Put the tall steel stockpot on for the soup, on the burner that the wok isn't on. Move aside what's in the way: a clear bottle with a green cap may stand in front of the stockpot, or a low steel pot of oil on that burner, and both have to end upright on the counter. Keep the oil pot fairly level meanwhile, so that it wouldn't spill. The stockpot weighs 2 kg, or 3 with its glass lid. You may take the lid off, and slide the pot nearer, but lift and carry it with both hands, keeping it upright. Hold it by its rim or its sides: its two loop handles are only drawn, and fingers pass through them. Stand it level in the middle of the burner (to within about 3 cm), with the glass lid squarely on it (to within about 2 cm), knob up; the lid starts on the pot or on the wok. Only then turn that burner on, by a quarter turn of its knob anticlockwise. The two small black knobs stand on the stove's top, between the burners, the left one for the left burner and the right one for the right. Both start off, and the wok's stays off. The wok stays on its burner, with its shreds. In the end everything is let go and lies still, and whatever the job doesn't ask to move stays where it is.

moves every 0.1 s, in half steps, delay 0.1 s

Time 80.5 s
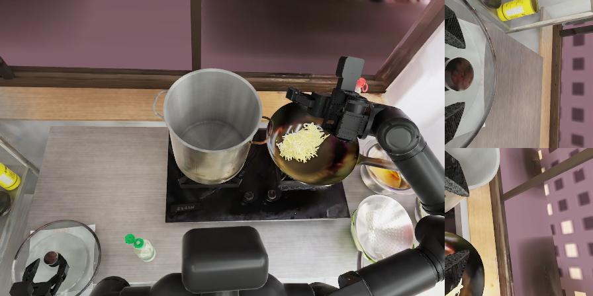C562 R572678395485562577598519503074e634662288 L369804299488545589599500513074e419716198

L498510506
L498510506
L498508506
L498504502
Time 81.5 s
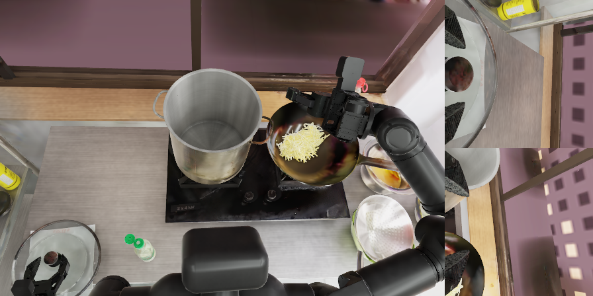C562 R572678395485562577598519503074e634662288 L368806300488545588599500513067e419718200

L500500502500500500460
L500500502500500500460
L500500500500500500460
L500500500500500500460
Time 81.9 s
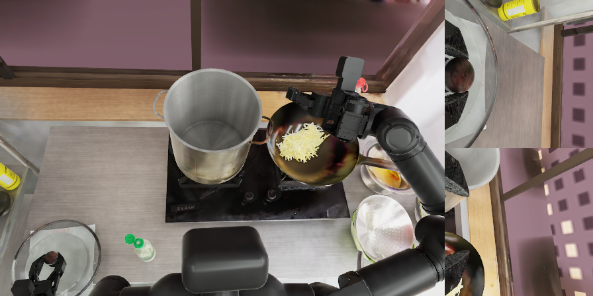C562 R572678395485562577598519503074e634662288 L368806300488545588599500513046e419718200

L500500500500500500460
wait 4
L500472500504500500490
L500444502508500501490
L504406522508500503490
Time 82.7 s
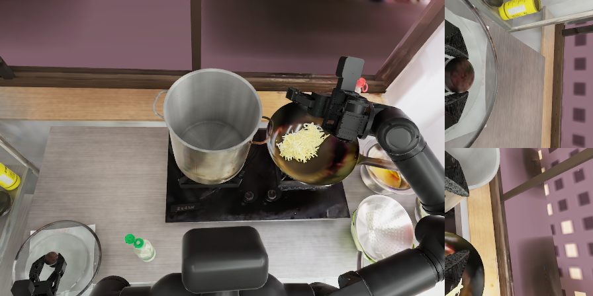C562 R572678395485562577598519503074e634662288 L369803299489545589599499513046e418714198

L505384544506500504490
L515380565504504502490
L519386573
L515426547504502504490
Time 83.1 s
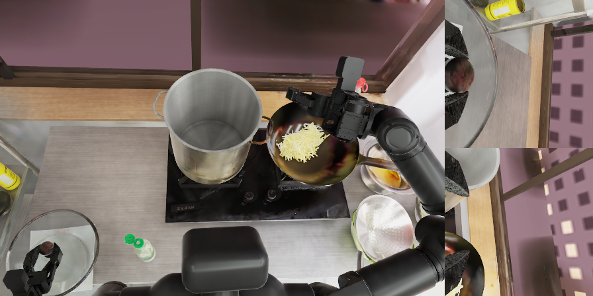C562 R572678395485562577598519503074e634662288 L371786307488545589599499514046e416705193

L506464522506502504490
L496490502
L496488504
L499484508
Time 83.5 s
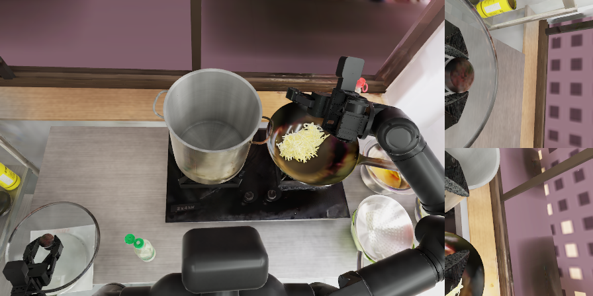C562 R572678395485562577598519503074e634662288 L372781311488544589599500514046e415702192

L499484508
L498486506
L498490506
L498494504
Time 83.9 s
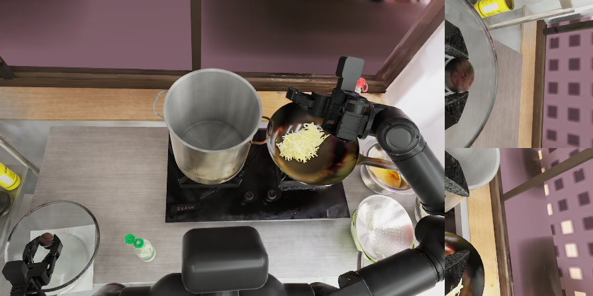C562 R572678395485562577598519503074e634662288 L372780311488543590599500513046e415702192

hold
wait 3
L505500508500502498490e498502502
L514498525502506496490e495510508
L528496552502510494490e489524519
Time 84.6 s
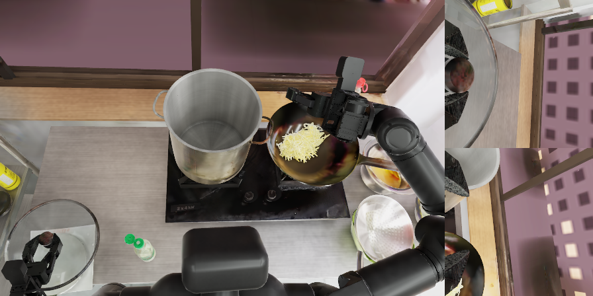C562 R572678395485562577598519503074e634662288 L373779313490542590599499512046e414704194

L544490579503514492490e484536531
L558478604507520491490e481546543
L571466621509526491490e476554556
L580452631509530489490e475556568
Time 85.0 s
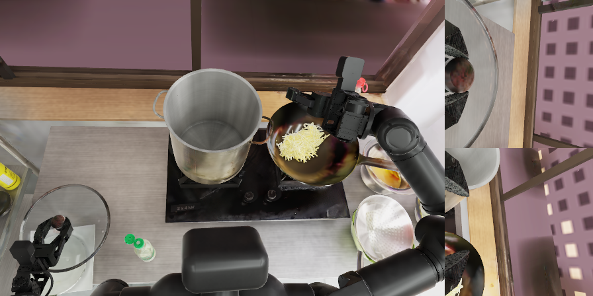C562 R572678395485562577598519503074e634662288 L384776332505539592600492498046e411711202

L586432636509532491490e472554578
L590412638512532493490e470550588
L592394632512536495490e469544597
L591380620512536497490e469534602
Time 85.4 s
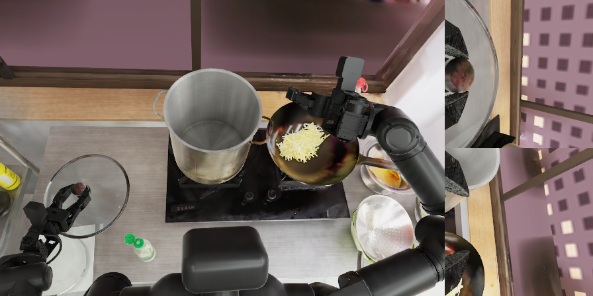C562 R572678395485562577598519503074e634662288 L400764355526534590597487478046e406720215

L584366606512534501490e470522606
L581358588510534505490e470510606
L569352569509532507490e470498606
L560350552509528509490e471488602
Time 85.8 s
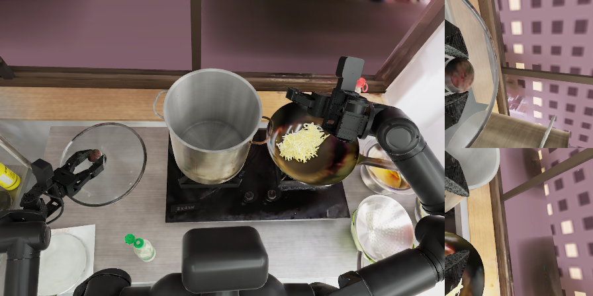C562 R572678395485562577598519503074e634662288 L418735375549530582587490451046e399723238

L549352537509524509490e473478594
L539360519507522510490e474470586
L531370506505518512490e477464576
L524382498505512512490e481462564
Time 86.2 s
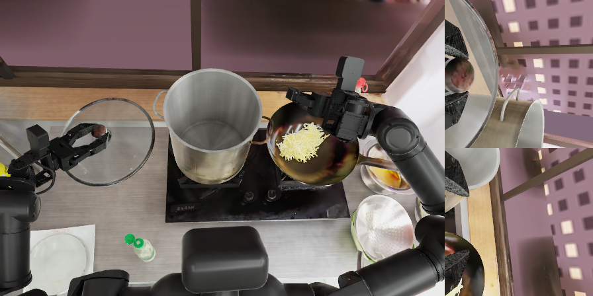C562 R572678395485562577598519503074e634662288 L427708379560531574578498438046e394718255

L516398493505510510490e484462553
L511414487503508508490e485466543
L505434488502504506490e488470533
L503450490e491476521
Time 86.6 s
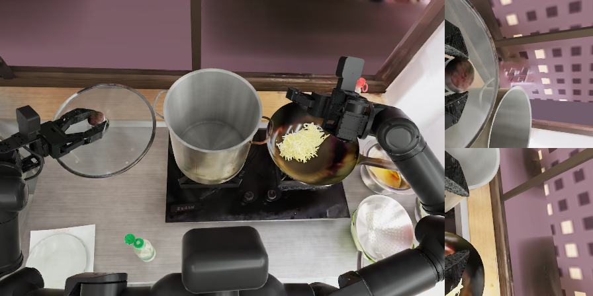C562 R572678395485562577598519503074e634662288 L430690376563533571574504433046e391712264

L500474494500500502490e495484514
L496488498e497492508
L494498500
L494502502
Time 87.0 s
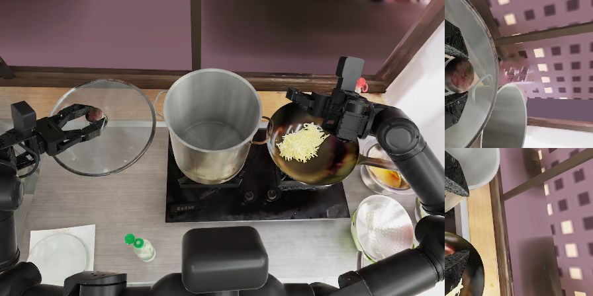C562 R572678395485562577598519503074e634662288 L431687375563533571574505432046e391710266

L494502502
L494502502
L496502502
L496504502
L496504502
L498502500
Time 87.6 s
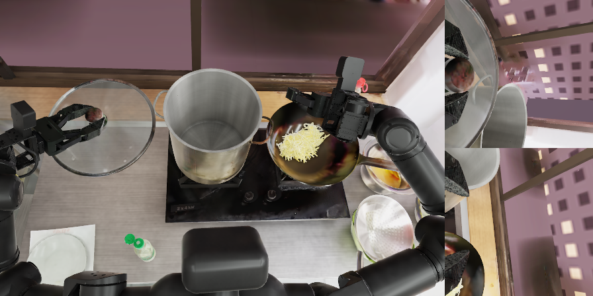C562 R572678395485562577598519503074e634662288 L430687375563533571574504433046e390710266

hold
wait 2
L506500502e498496502
L519498509500502498490e501496510
L539494519502506496490e506498522
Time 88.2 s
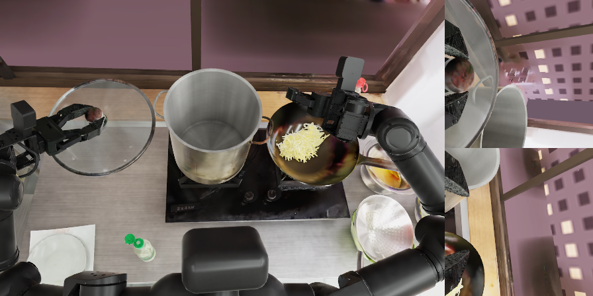C562 R572678395485562577598519503074e634662288 L432687376563533571574504433046e391710268

L558488530504508494490e508498533
L577484537505510492490e511498541
L593480537505512492490e516494549
L607476538505514492490e518490557
